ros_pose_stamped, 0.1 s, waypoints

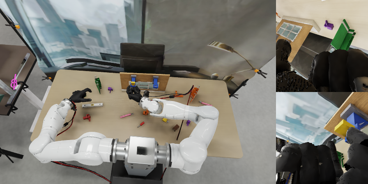R 489 79 264, 97 3 -23, 1 -100 -8, 33, tips -27 -129 205, -20 -168 199, -21 -125 110, -6 -125 109, 8 -117 98. L 433 402 167, 13 -89 -44, 99 16 -3, 57, tips -35 108 209, -18 181 206, -19 123 108, -9 124 93, 8 116 92. Camera -135 20 1262, 50 2 -86, 7 -100 2
right_pose: {position: {x: 0.4895, y: 0.0794, z: 0.2637}, orientation: {x: -0.783, y: 0.022, z: -0.621, w: 0.034}}
right_gripper: {position: 0.0333}
right_thumb: {thumb_x: -0.0266, thumb_y: -0.1290, thumb_z: 0.2053}
right_index: {index_x: -0.0201, index_y: -0.1680, index_z: 0.1991}
right_middle: {middle_x: -0.0209, middle_y: -0.1248, middle_z: 0.1104}
right_ring: {ring_x: -0.0058, ring_y: -0.1250, ring_z: 0.1093}
right_little: {little_x: 0.0081, little_y: -0.1173, little_z: 0.0982}
left_pose: {position: {x: 0.4329, y: 0.4023, z: 0.1671}, orientation: {x: 0.543, y: 0.651, z: -0.355, w: 0.395}}
left_gripper: {position: 0.0568}
left_thumb: {thumb_x: -0.0345, thumb_y: 0.1079, thumb_z: 0.2094}
left_index: {index_x: -0.0178, index_y: 0.1808, index_z: 0.2056}
left_middle: {middle_x: -0.0193, middle_y: 0.1231, middle_z: 0.1081}
left_ring: {ring_x: -0.0091, ring_y: 0.1240, ring_z: 0.0935}
left_little: {little_x: 0.0075, little_y: 0.1157, little_z: 0.0924}

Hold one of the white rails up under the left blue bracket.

right_pose: {position: {x: 0.4897, y: 0.0796, z: 0.2636}, orientation: {x: -0.783, y: 0.022, z: -0.621, w: 0.033}}
right_gripper: {position: 0.0366}
right_thumb: {thumb_x: -0.0256, thumb_y: -0.1295, thumb_z: 0.2051}
right_index: {index_x: -0.0197, index_y: -0.1674, index_z: 0.1988}
left_pose: {position: {x: 0.4150, y: 0.4736, z: 0.1129}, orientation: {x: 0.526, y: 0.701, z: -0.297, w: 0.380}}
left_gripper: {position: 0.0425}
left_thumb: {thumb_x: -0.0269, thumb_y: 0.1151, thumb_z: 0.2086}
left_index: {index_x: -0.0119, index_y: 0.1725, index_z: 0.2034}
